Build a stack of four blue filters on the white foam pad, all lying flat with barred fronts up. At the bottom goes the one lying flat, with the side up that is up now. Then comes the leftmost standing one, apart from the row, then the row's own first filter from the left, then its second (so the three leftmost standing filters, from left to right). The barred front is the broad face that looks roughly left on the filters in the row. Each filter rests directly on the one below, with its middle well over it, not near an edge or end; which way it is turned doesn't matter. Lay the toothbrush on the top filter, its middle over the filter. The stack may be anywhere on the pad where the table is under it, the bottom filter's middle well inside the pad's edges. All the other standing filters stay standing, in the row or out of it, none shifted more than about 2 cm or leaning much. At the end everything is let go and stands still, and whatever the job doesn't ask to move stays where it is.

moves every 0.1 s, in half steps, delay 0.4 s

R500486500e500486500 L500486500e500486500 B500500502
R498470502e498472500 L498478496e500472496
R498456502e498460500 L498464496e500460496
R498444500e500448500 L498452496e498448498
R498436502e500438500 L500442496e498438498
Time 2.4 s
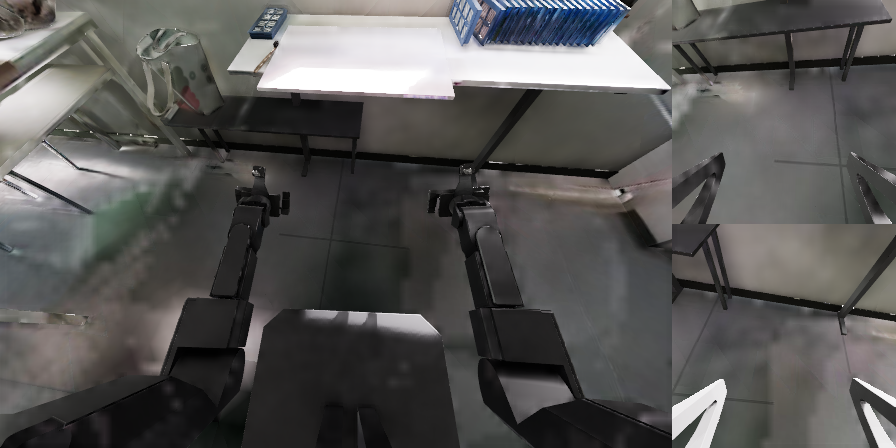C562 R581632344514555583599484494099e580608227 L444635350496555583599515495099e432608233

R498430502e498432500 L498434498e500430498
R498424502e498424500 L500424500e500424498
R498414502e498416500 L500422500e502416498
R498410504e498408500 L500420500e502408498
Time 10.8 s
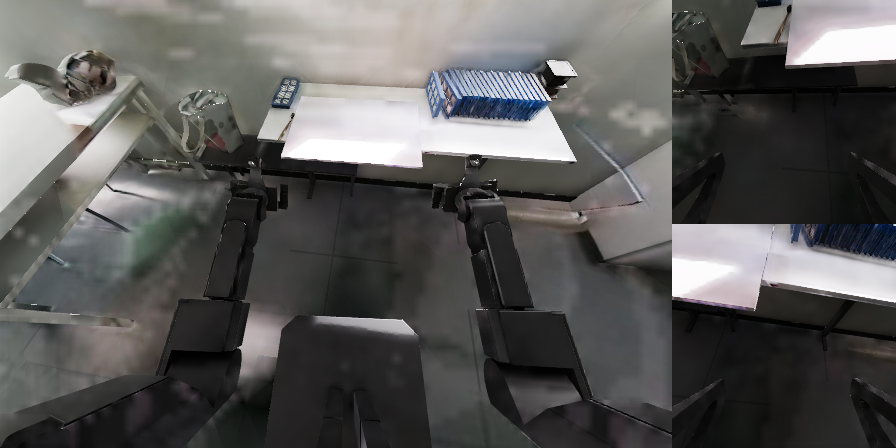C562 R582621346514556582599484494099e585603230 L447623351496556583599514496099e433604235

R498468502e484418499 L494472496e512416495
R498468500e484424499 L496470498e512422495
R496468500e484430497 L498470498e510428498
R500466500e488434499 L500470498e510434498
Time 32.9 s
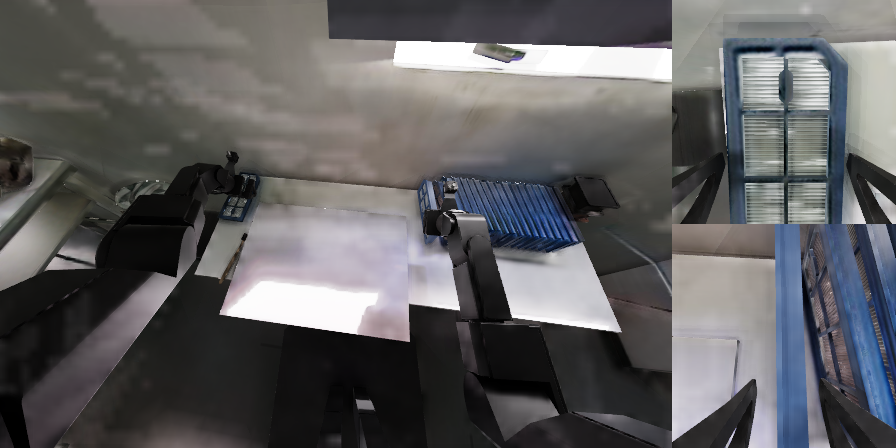C562 R569642327504583555600500494049e574608223 L410655366506594534598500482099e413579279

L500500498500500500485
L500498500500500500487
L500500500500500500487
L500500498500500500487
R502498500500500502460
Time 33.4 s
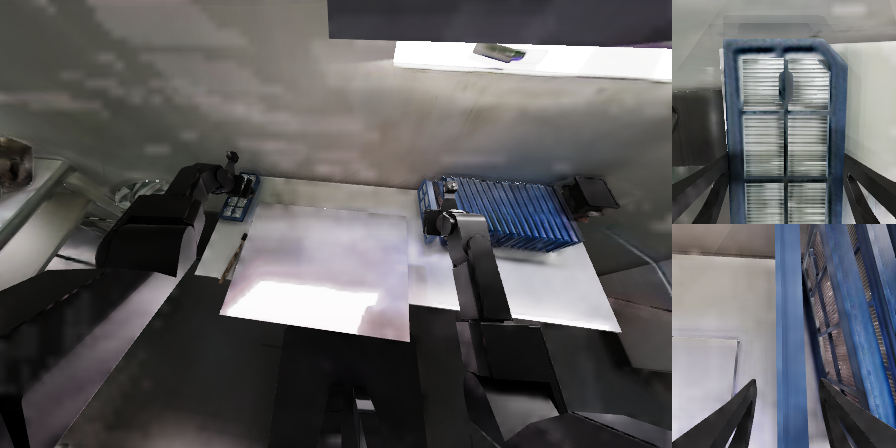C562 R569642327504583555600500494049e574608223 L410655366506594534598500482086e413579279

R500498500500500502460
R500498500500500500466 L500496504
R500498500500500500484
R500498500500500500484
R502498500500500500484
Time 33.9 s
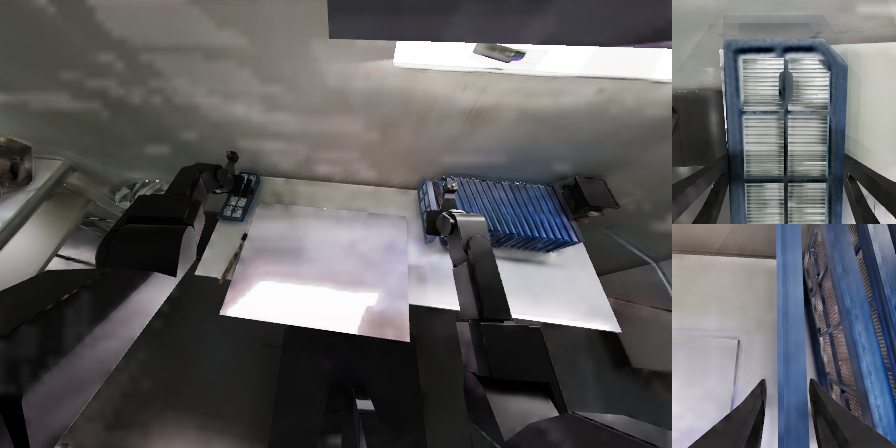C562 R568642328504583555600499494025e574608223 L410655366506594534598500482086e413579279

R494482498 L500486494
R488464495502500502490 L498470492
R470452491502496510490 L502454492
R452442492507496516490 L497446484506498500490
R438442497511494524490 L513450473508498500490
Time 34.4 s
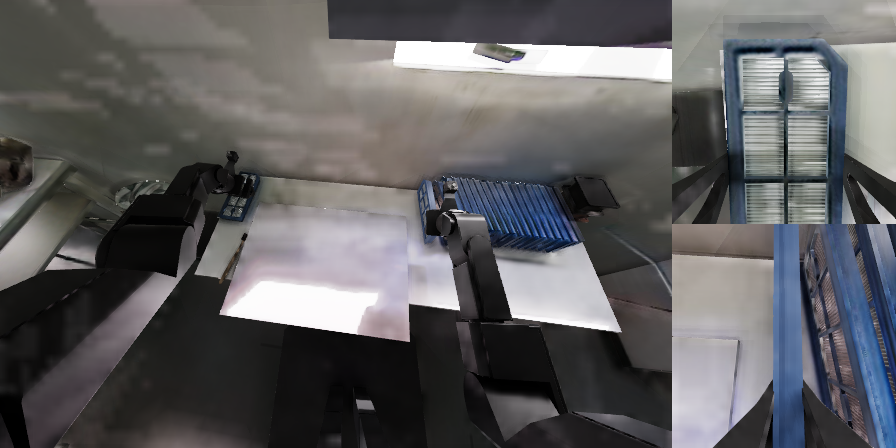C562 R568642327504583555600499494017e574608223 L410655366506594533598500482086e413580278

R426450493511492532490 L524456463508498500490
R437464489509494528490 L538472456506500500490
R448470490509496526490 L554482458506502500490
R454472492507496524490 L560488459506502498490
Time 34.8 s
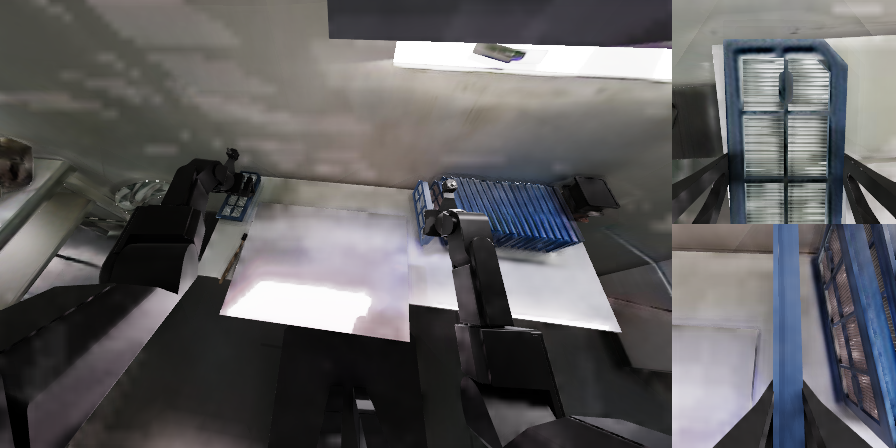C562 R562637324496584553600508496017e572609221 L414649362507595531598499481086e413585271

R454472494507496524490 L556488457506500498490
R452472494509496526490e495498488 L550490454
R452472492509496524490e499498488 L550492452
R451476488507492520490 L550494452
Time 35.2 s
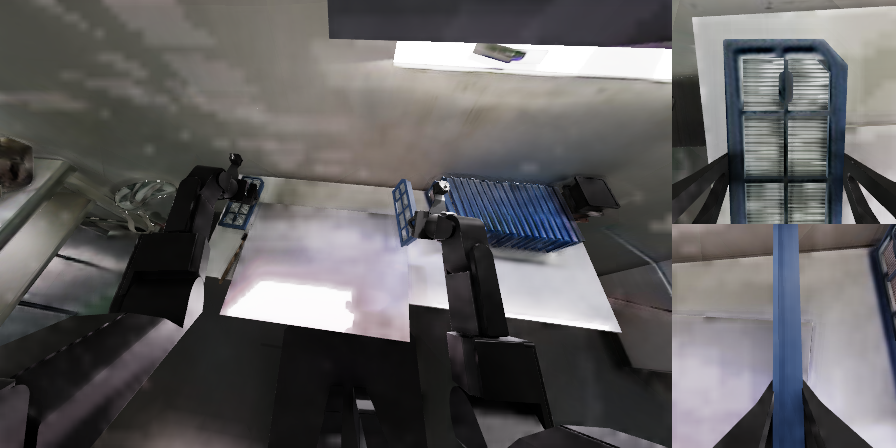C562 R549634321476580555596528501017e567610218 L421646352505595532598501481086e415594258

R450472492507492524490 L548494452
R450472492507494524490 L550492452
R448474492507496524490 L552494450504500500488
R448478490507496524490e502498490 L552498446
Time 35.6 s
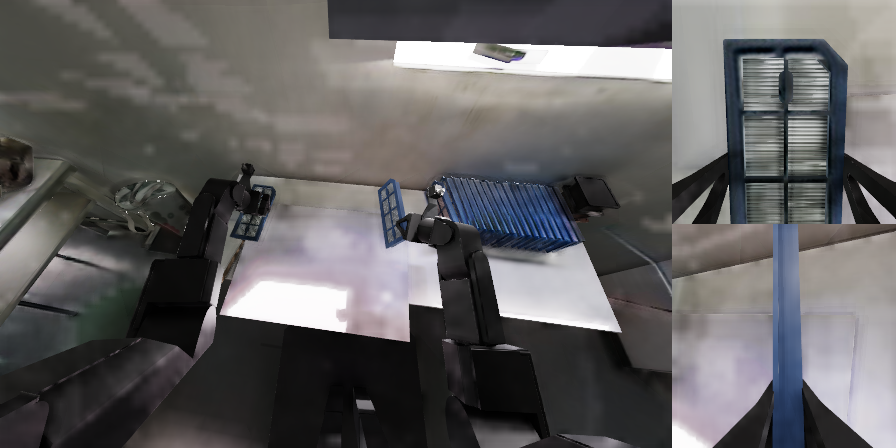C562 R539632319461573556589545504017e565610215 L432646342506594533598500482086e420600248

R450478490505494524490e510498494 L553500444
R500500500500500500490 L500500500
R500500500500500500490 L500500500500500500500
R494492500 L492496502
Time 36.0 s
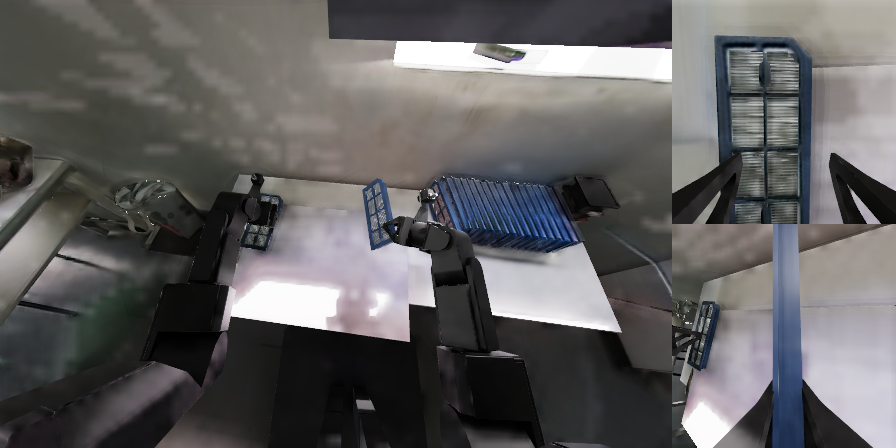C562 R529629317446563556580560509017e562610212 L441646333506594534599500483070e425604239

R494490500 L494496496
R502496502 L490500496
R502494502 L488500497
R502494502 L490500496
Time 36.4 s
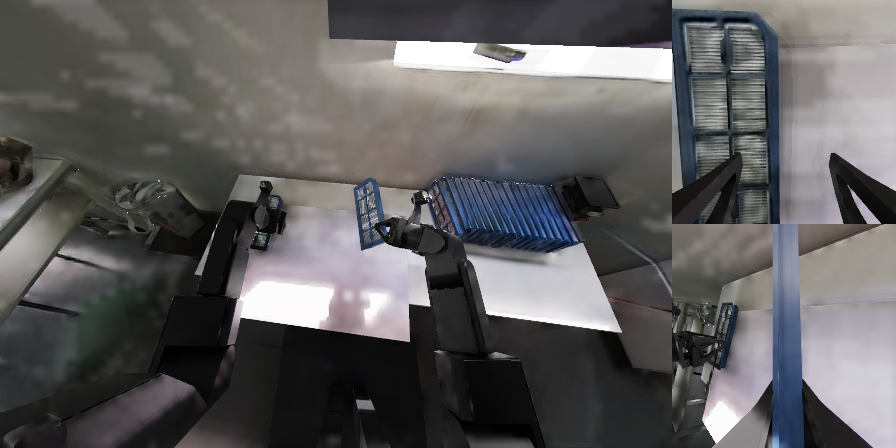C562 R524628316441558556575565511017e562610212 L447647329508594534598498482070e428606235

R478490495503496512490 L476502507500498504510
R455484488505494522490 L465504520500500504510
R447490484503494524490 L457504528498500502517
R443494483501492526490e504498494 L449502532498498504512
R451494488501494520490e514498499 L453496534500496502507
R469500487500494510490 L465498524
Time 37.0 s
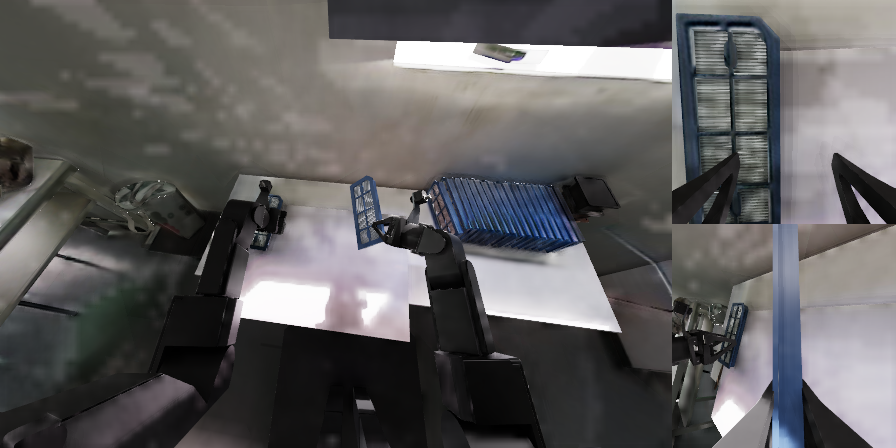C562 R522626315437554556571569514017e562610211 L446647329507594534598499482077e428606235

R482500491500496510490 L469500517500498500510
R484500493500496508490 L471498515500498502509
R482500495500496508490e518498503 L469496515500498502505
R482498495500498508490e524498505 L473496517
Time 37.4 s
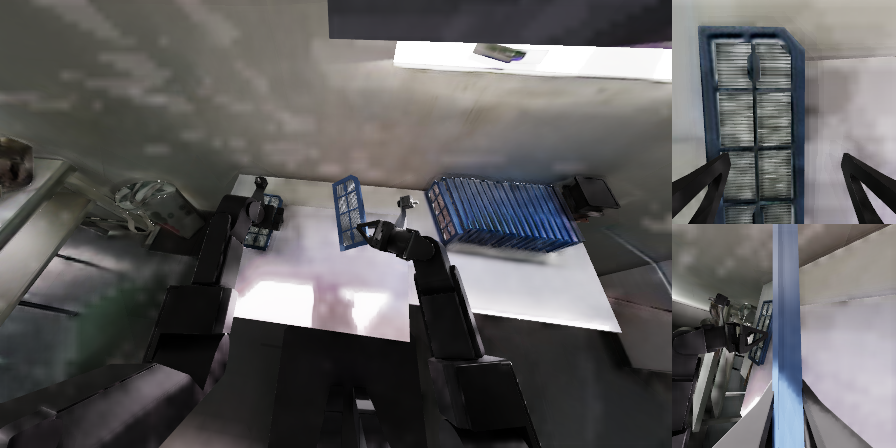C562 R511623313427541554558579518017e561610210 L441648333506594533598500482090e425604239

R488504493500496504490 L471496515
R492500494502496506490 L473496515
R488500495502496506490 L471496515
R492502496 L475494513
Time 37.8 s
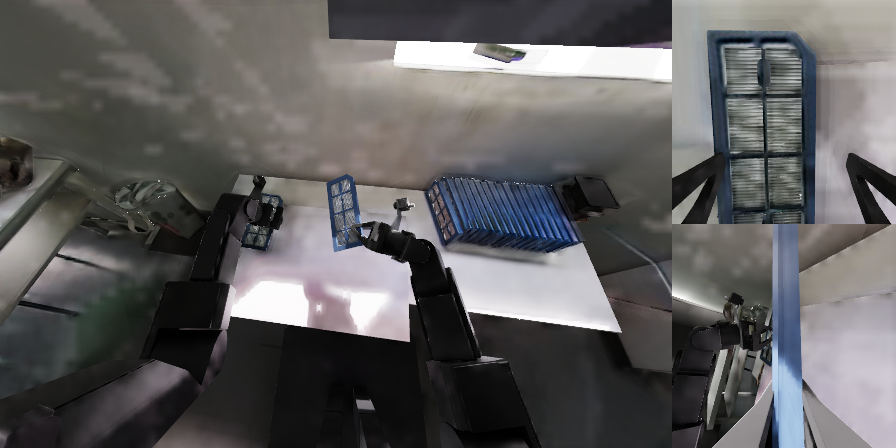C562 R507622312423535554552583520017e562610210 L439648335506594533598501482098e424604240

R496502498e514498505 L478494511
Re514498505 L482494509
L482494509e482490509
R504500502 L482494509e482490509
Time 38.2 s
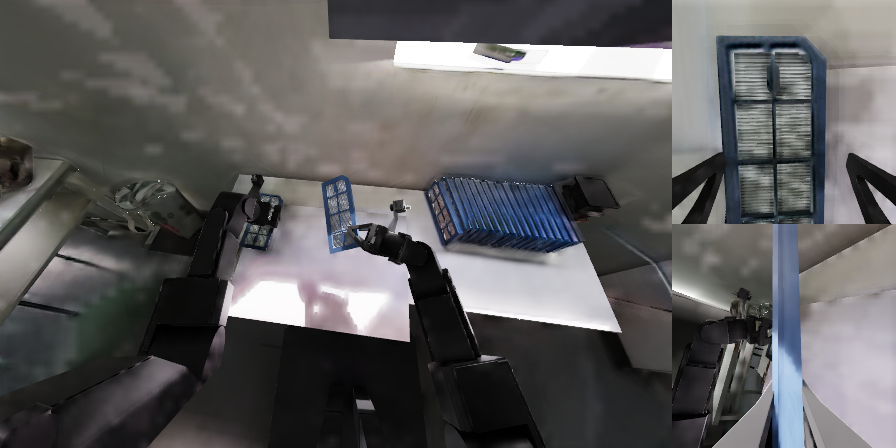C562 R505622311421531553548585522017e564610210 L438649336506594533598501482098e423603242

R504498502 L480494507
L492496504
hold
hold
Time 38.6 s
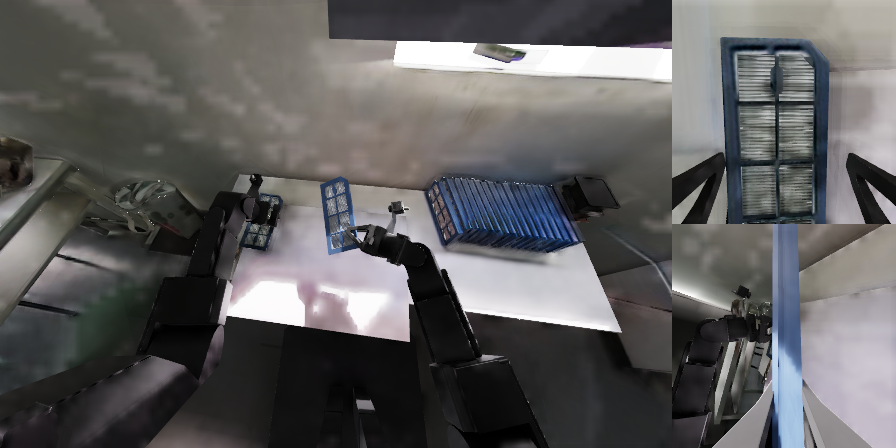C562 R504623310421531552548585522017e565609210 L437649336506594534598500482098e423603242

hold
hold
hold
hold
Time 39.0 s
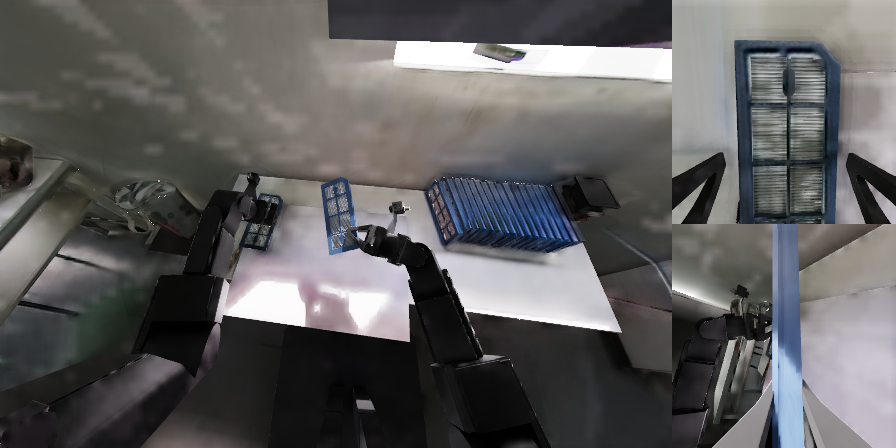C562 R505623310421532552548585522017e565609210 L435648337505594534598501483098e421602243

L500506500
L498512500
L498516498
L498516496
L498514498
L498514496
L498510496
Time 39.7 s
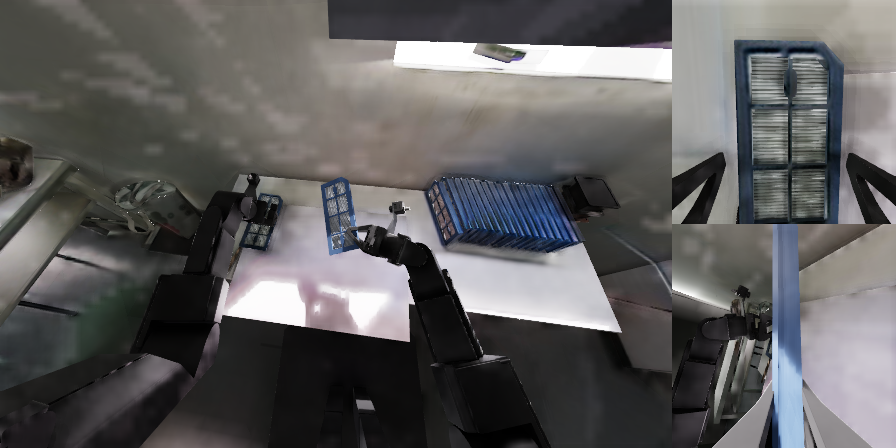C562 R505623310421532552548585522017e565609210 L435650337506594534599500483098e421602243

L500506498
hold
hold
hold
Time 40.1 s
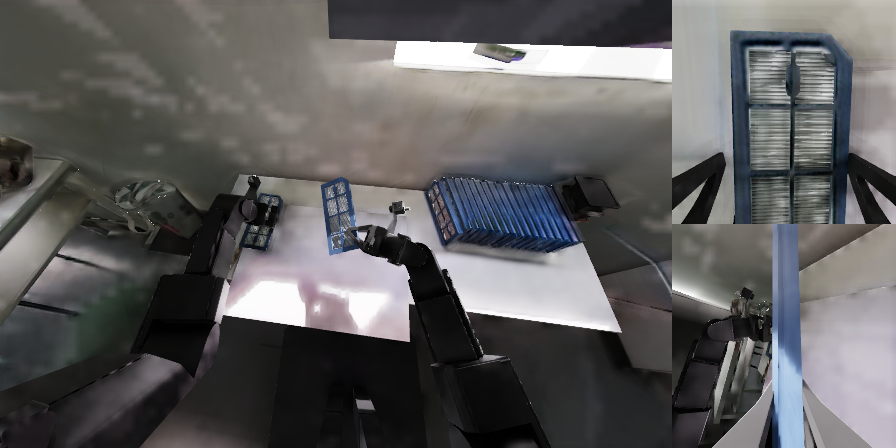C562 R505623310421532552548585522017e565609210 L435652337506594534599500483098e421602243

hold
L500500500500500502473
L500500498500500502473
L502498500500500500486
L502498500498500500486
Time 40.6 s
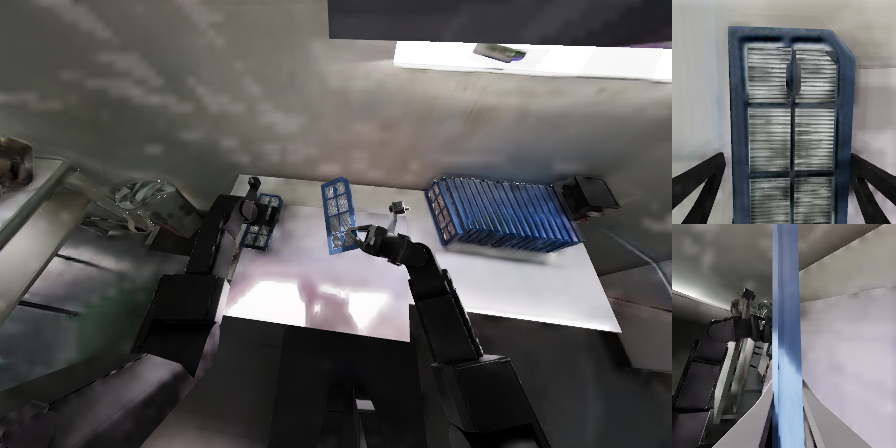C562 R505623310421532552548585522017e565609210 L435653337506594534599500483098e421602243

L502498500500500500486
L506486496
L510476492
L527468479
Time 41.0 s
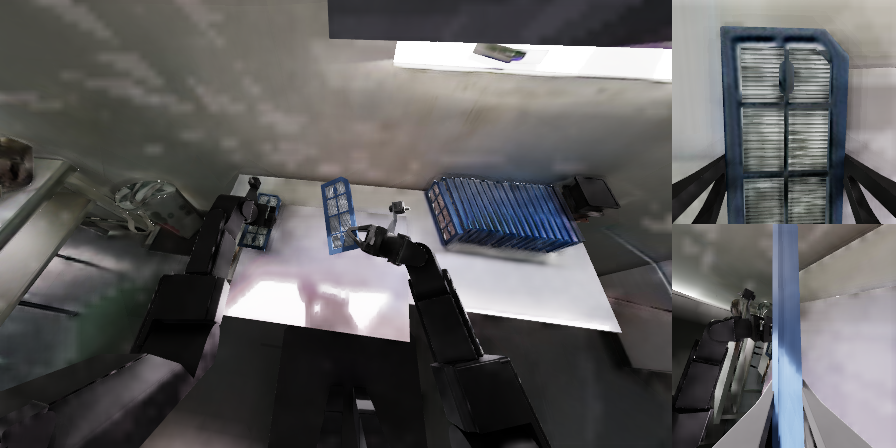C562 R505623310421532552548585522017e565609210 L434653337505594534599501483086e421602243

L539468466
L556484447
L569494443
L564496455500504494490
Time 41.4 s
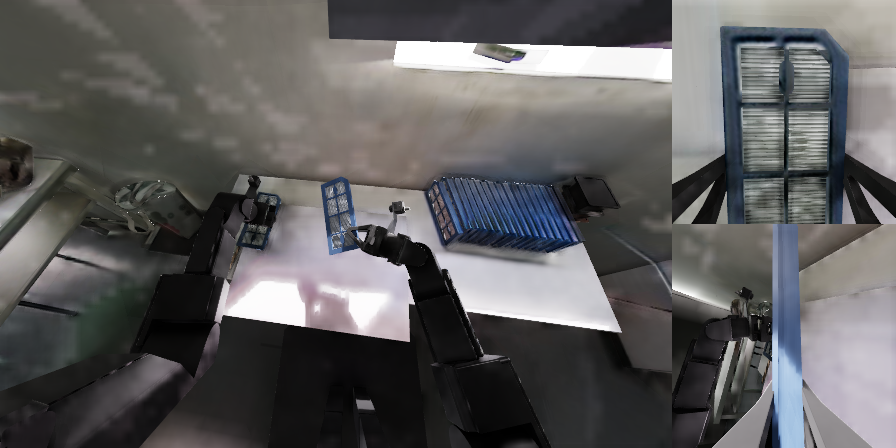C562 R505623310421532552548585522017e565609210 L435650337504594533599502483086e421602242

L558496459500504496490
L548496462
L552498460502502494490
L541502468
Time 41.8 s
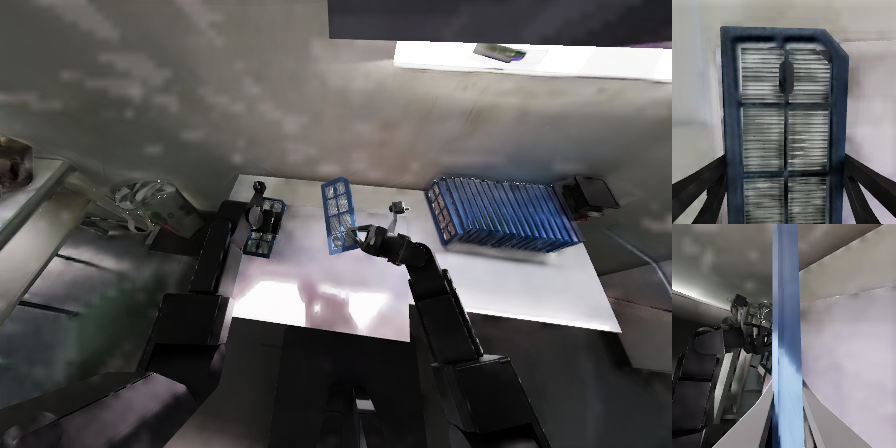C562 R505623310421532552548585522017e565609210 L442648328504594533599502483086e424605234

L531502479
L527502483
L531508479e507500484
L527508479e503500484
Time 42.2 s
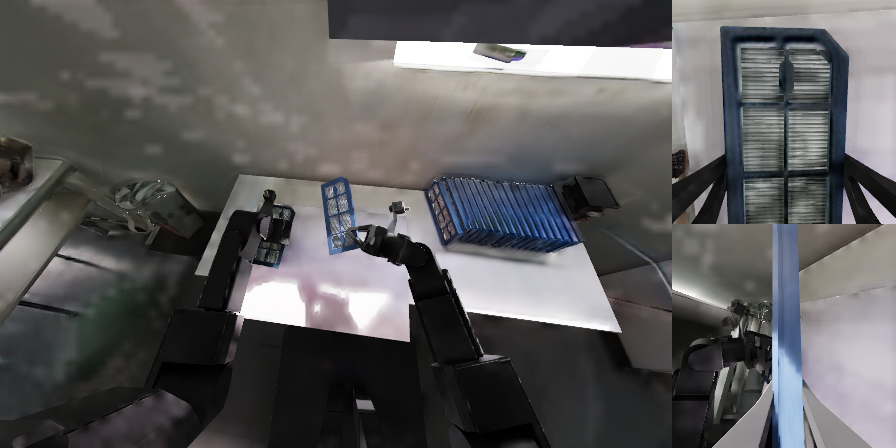C562 R505623310421532552548585522017e565609210 L449649321505594533598501482086e428606229

L521504485
L512504489
L512508491
L512514489
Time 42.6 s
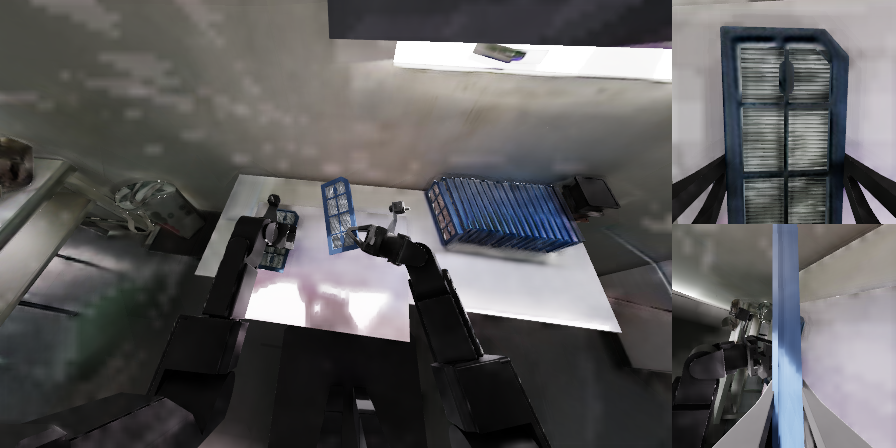C562 R505623310421532552548585522017e565609210 L452650319505594533598501483086e429607227

L511516487
L509514486
L509510486
L509508488
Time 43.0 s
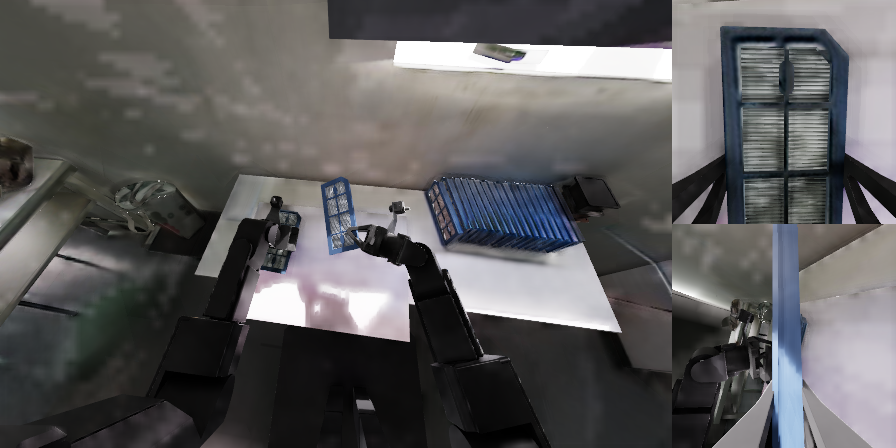C562 R505623310421532552548585522017e565609210 L453651319505594535598501482086e429607226

L509506488
L510504492
L506500498
hold
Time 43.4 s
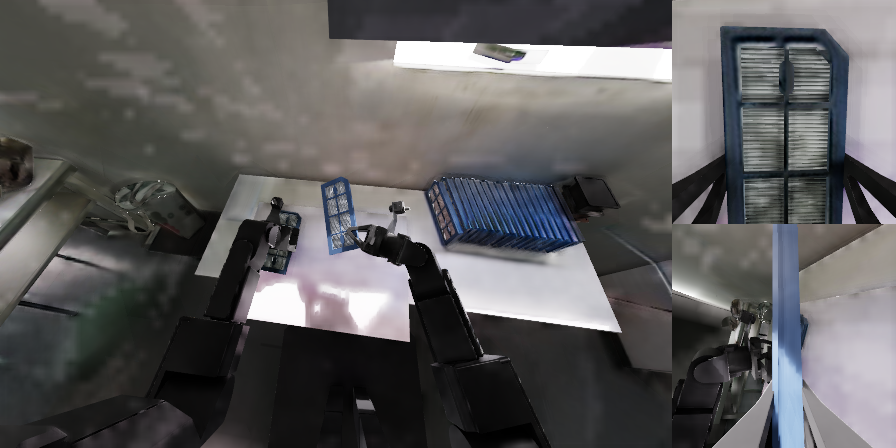C562 R505623310421532552548585522017e565609211 L453652318505594534598501482086e429607226

L502504498
L502510498
L502510498
L500510496
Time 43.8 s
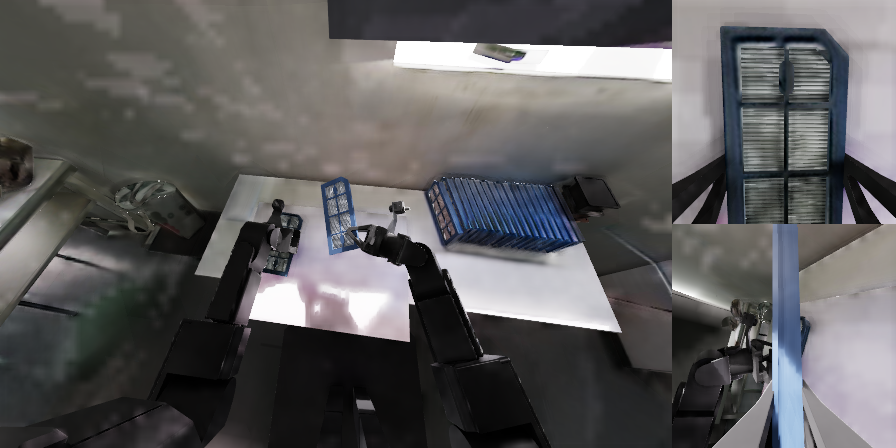C562 R505623310421532552548585522017e565609211 L454653317506594534598500482086e430607225

L500510496
L500510496
L500510496
L500510496
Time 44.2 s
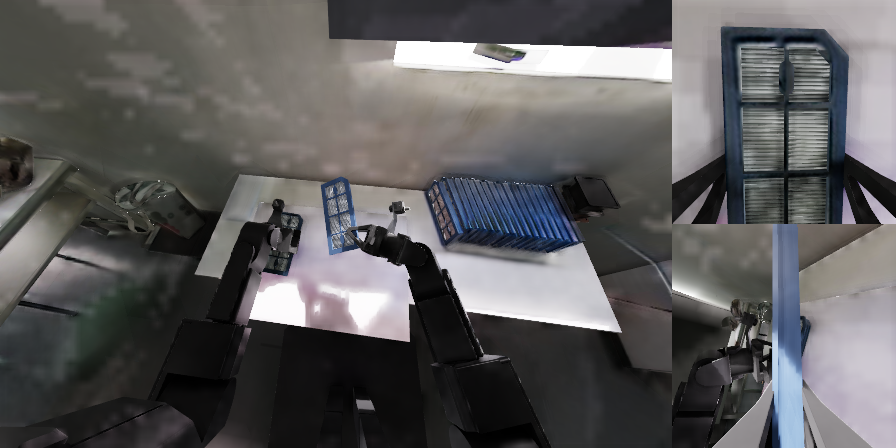C562 R505623310421532552548585522017e565609211 L455653317506594534598500482086e430607225

L500510494
L500510496
L500510496498500500514
L500510494498500500514
L500508494496500500511
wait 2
L502496502
hold
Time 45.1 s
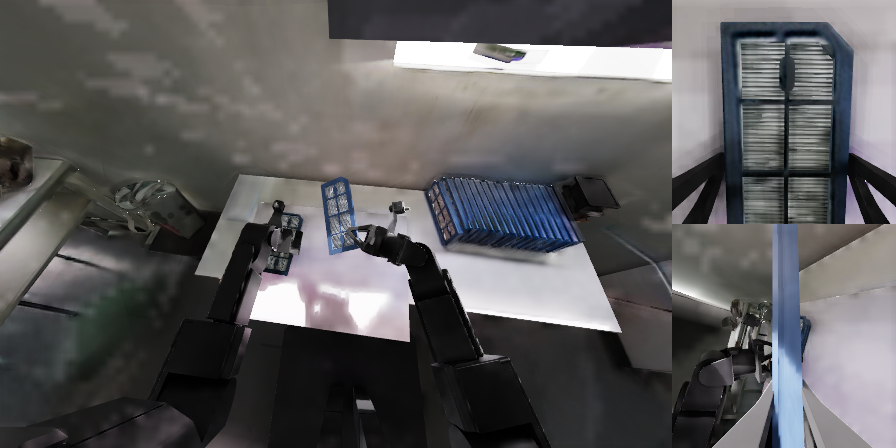C562 R505623310421532552548585522017e565609211 L454654317506594534598500482098e430607225

L500492502
L500486502
L500470504
L500454506
L505432512506500498500
L507420512508498496500
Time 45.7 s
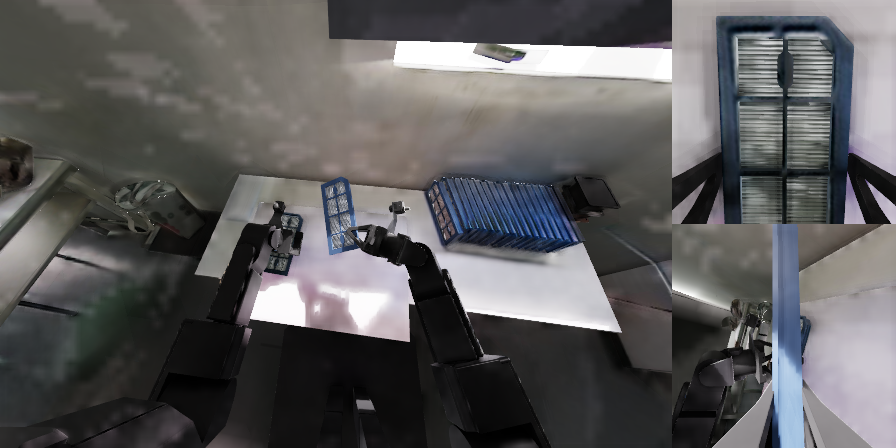C562 R505623310421532552548585522017e565609211 L455655316506594532598500482098e430607225

L525412519511494487500
L543410522513490481500
L563410527515488473500
L574406535516486465500e547508522
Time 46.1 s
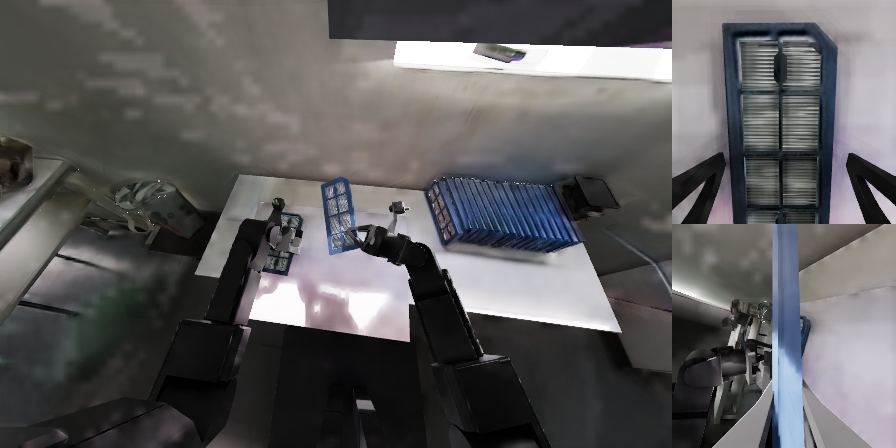C562 R505623310421532552548585522017e565609211 L455648315505595530598500482098e431607225

L578404539518482463500e549508528
L578406535519484467500
L591412530516488465500
L591414530516488463500
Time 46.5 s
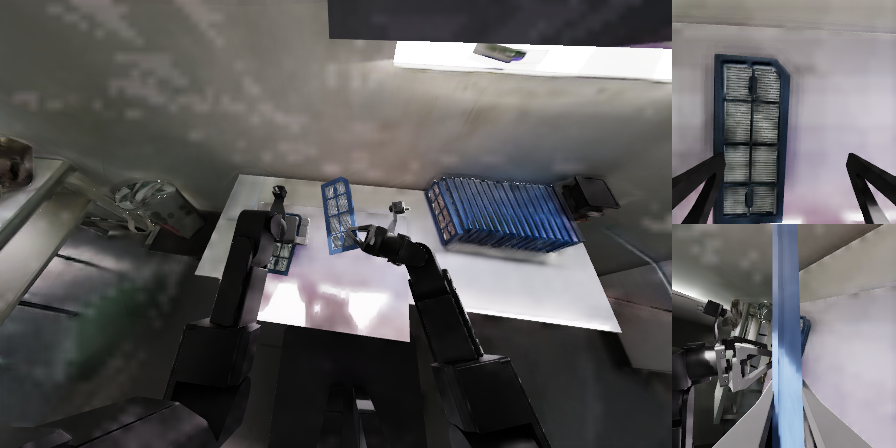C562 R505623310421532552548585522017e565609210 L465635317516592535599487489098e437609225

L567438525513490473500e519498529
L543460520509494484500e485496529
L519478515508500496500
L507482514506498494500
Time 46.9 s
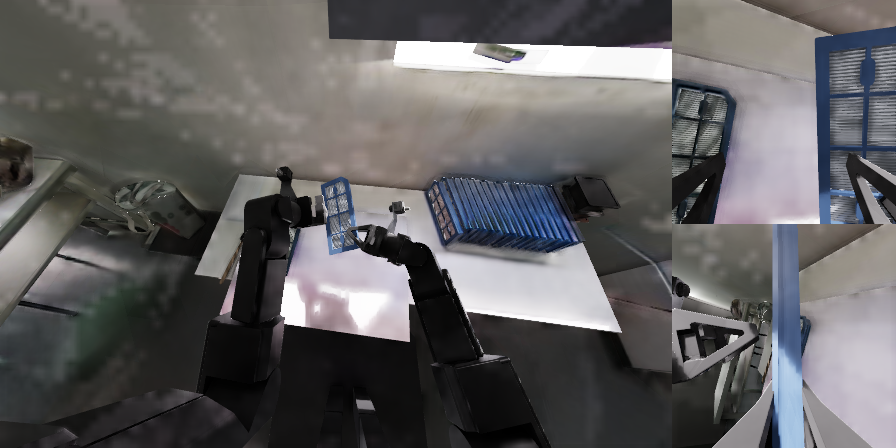C562 R505623310421532552548585522017e565609210 L481621322531583545594465499098e449610229

L507486512504498496500e471496519
L507490512e463494524
L503494512506504502500
L496504510
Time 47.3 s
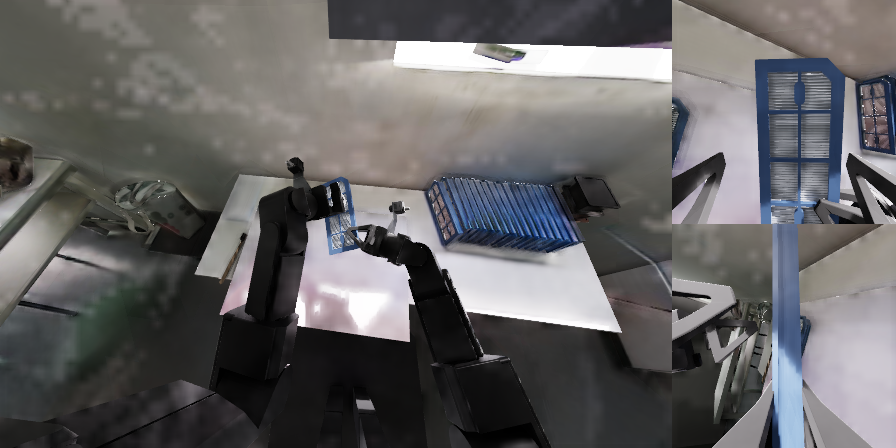C562 R505623310421532552548585522017e565609210 L491615324539577550589454502098e453610232

L498510508
L502510506500500500500e471494515
L502504504e471494515
L488500507
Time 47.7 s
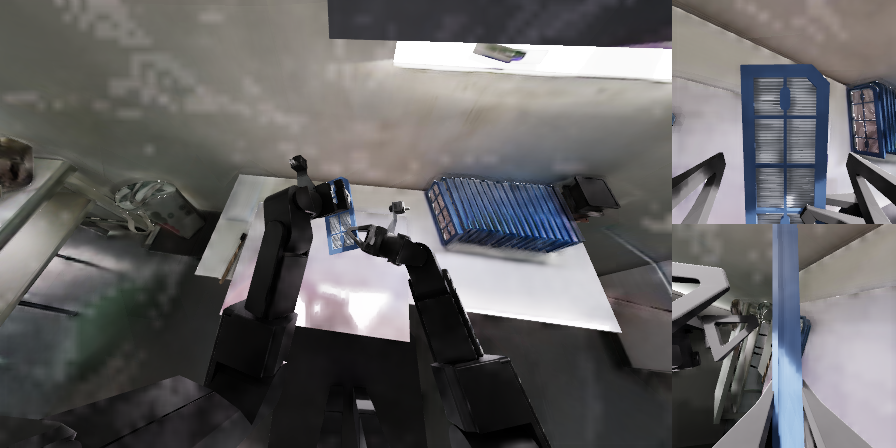C562 R505623310421532552548585522017e565609210 L494614326540575553587451502098e450610234

L484496511
L484496511
L484496509
L484496509
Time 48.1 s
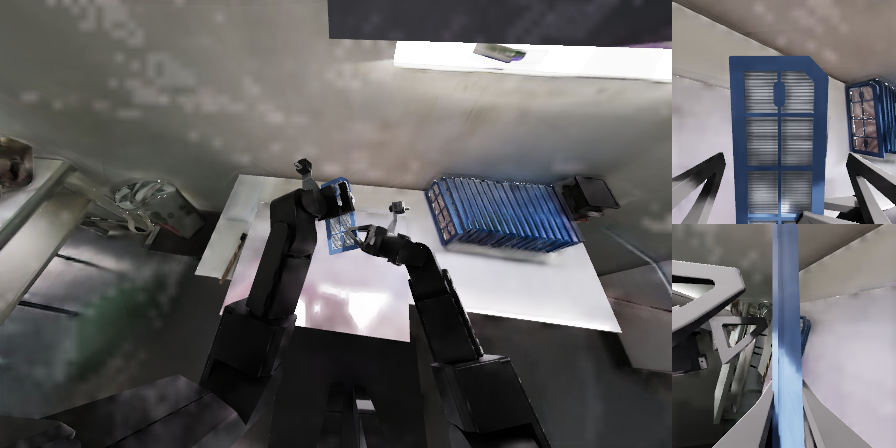C562 R505623310421532552548585522017e565609210 L496616325542575552587450502098e449610235

L488496507
L494498502
L496498500
hold
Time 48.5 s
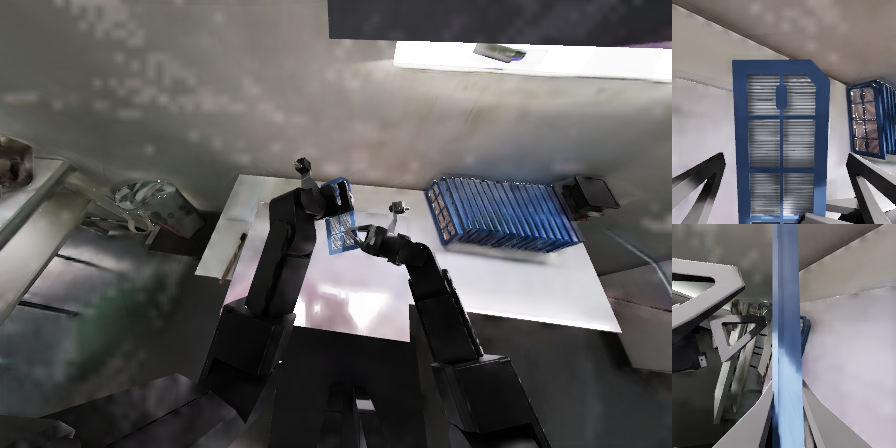C562 R505623310421532552548585522017e565609210 L495616326541575553587451502098e448610236

hold
hold
hold
L506510504
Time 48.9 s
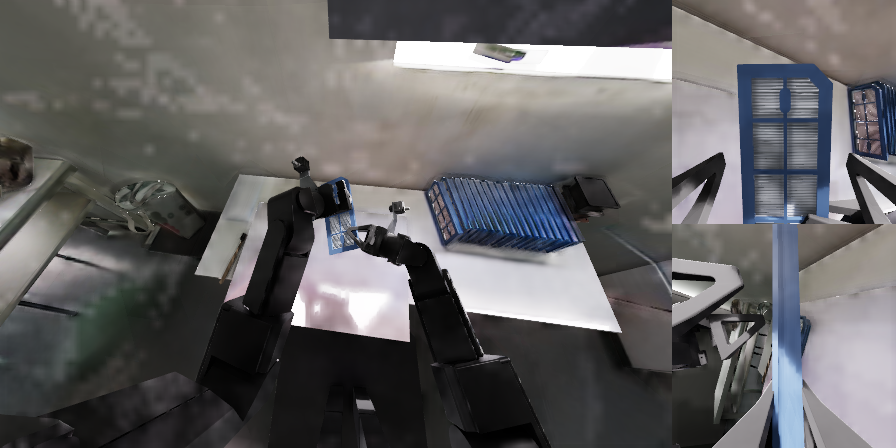C562 R505623310421532552548585522017e565609210 L495616326541575553587451502098e447609236

L510518504
L512524501496502500500
L514522499e494498506
L514516501e492496508
L512516499
L510516502
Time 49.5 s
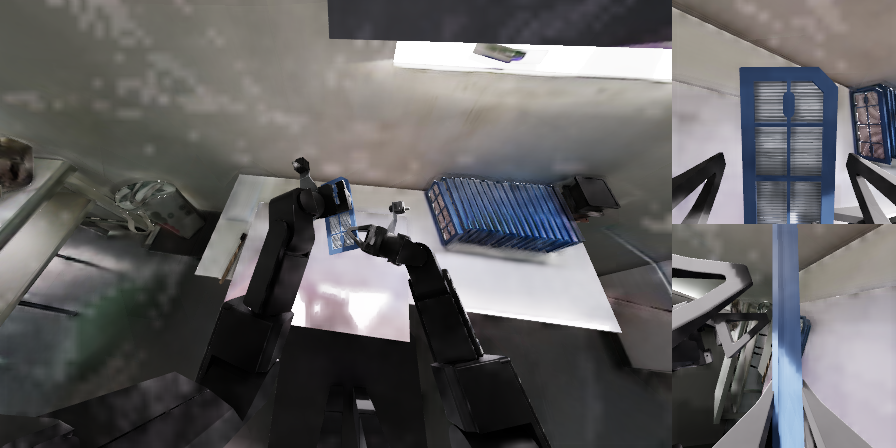C562 R505623310421532552548585522017e565609210 L495618327540574553587452502098e447609236

L512518499
L514514499
L514508497
L512504495e496498506
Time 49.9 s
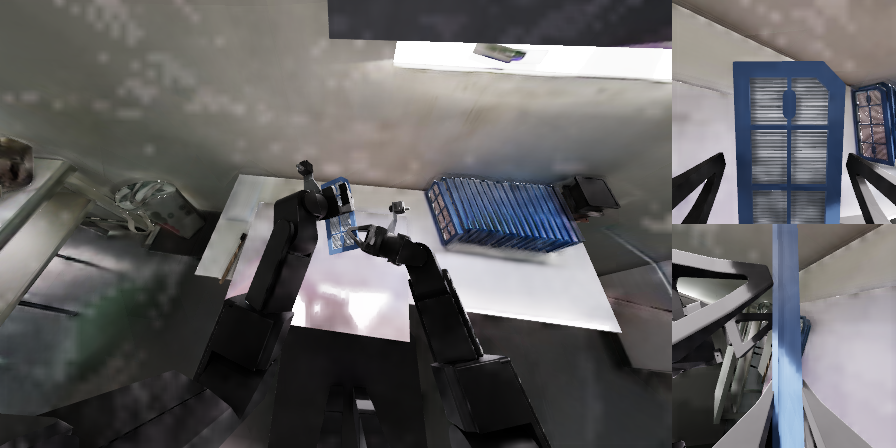C562 R505623310421532552548585522017e565609210 L496620328540575553587451502098e446609237

L512502495e496498506
L506500498
hold
hold
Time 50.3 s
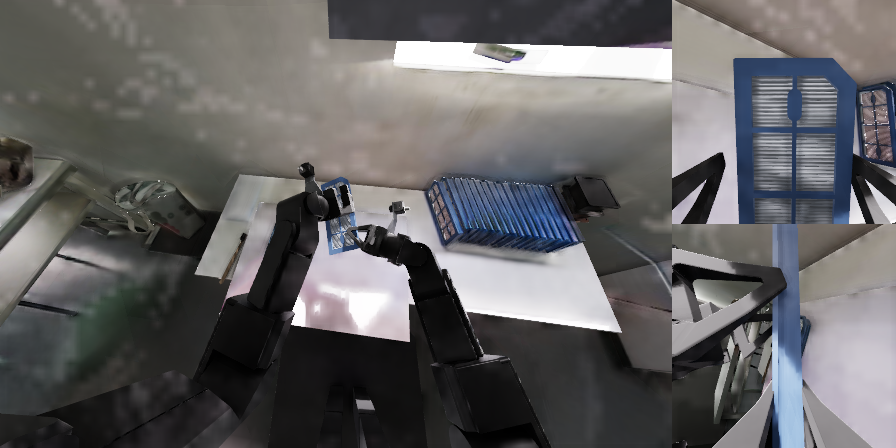C562 R505623310421532552548585522017e565609210 L497622328540575553587451503098e446609237

L500500500500500500473
L500500500500500500473
L500500500500500500485
L500500500500500500486
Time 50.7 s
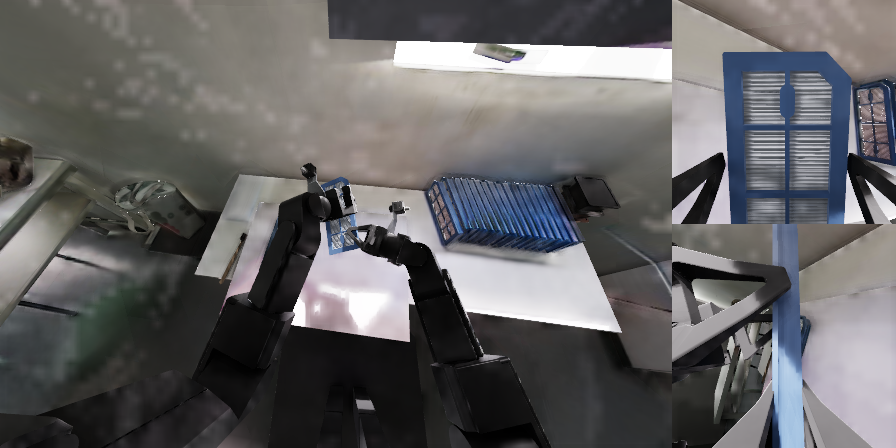C562 R505623310421532552548585522017e565609211 L498622328541575552587451502098e446609238

L500500500500500500486
L498500500500500500486
R500500500500500500528
R500500500500500500528
R500500500498500500523
L502496500
L504496500
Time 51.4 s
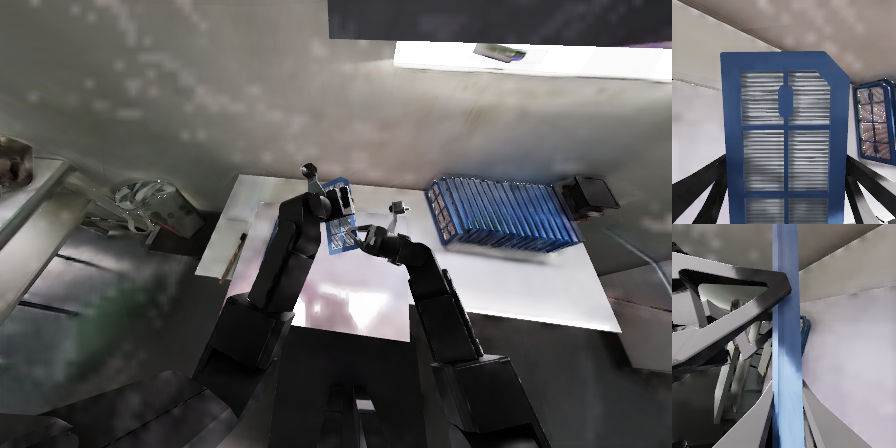C562 R505623310421531552548585522019e565609211 L498622328541575552587451502086e446609238

L504496500
L504496500
R514492499500500498500 L488502499
R526486501 L472508497498500502490
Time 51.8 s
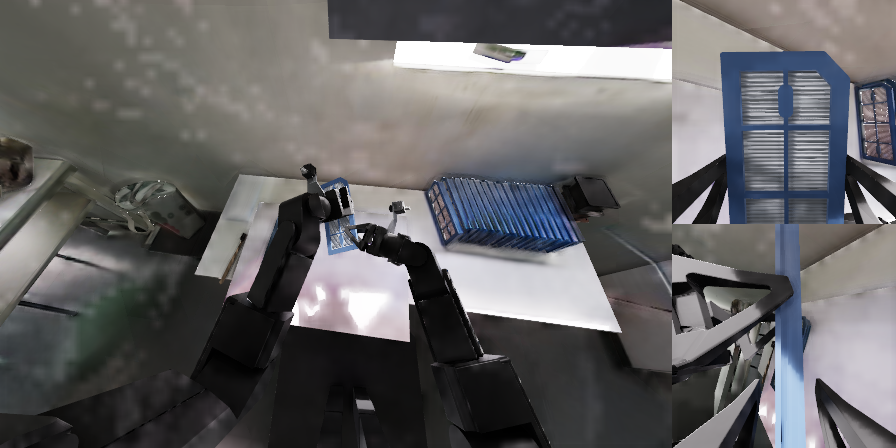C562 R505623310421531552548585522043e566609211 L498623328541575552587451502086e445609238

R546484506502502490500 L442522493497502512490
R565484511501504482500 L424530491497506518490
R569486513503504476500 L417534488493508522490
R567488515505504472500 L421538482491508526490
R550490510505502478500 L439532485493506522490
R551492512503502476500 L439534483493508524490
